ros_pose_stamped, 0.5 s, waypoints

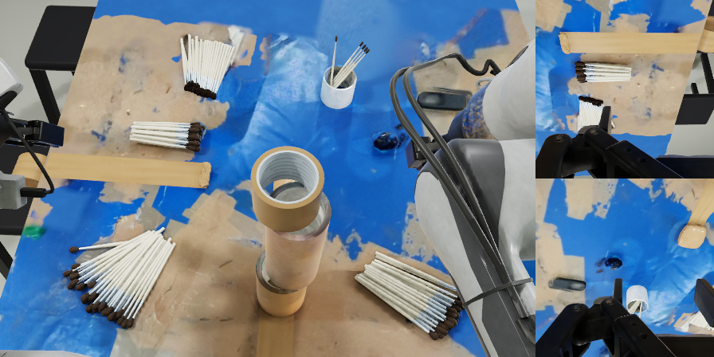R 318 -242 428, 35 4 -94, -15 99 -2, 62. L 348 358 391, 46 1 -89, 1 100 1, 88. Camera -60 -23 993, 51 3 -86, 5 -100 0
right_pose: {position: {x: 0.3183, y: -0.2423, z: 0.4285}, orientation: {x: -0.076, y: 0.981, z: 0.005, w: 0.180}}
right_gripper: {position: 0.0623}
left_pose: {position: {x: 0.3476, y: 0.3582, z: 0.3906}, orientation: {x: 0.005, y: 0.972, z: 0.006, w: 0.235}}
left_gripper: {position: 0.0876}

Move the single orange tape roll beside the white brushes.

right_pose: {position: {x: 0.2975, y: -0.1261, z: 0.4657}, orientation: {x: -0.148, y: 0.985, z: 0.013, w: 0.089}}
right_gripper: {position: 0.0482}
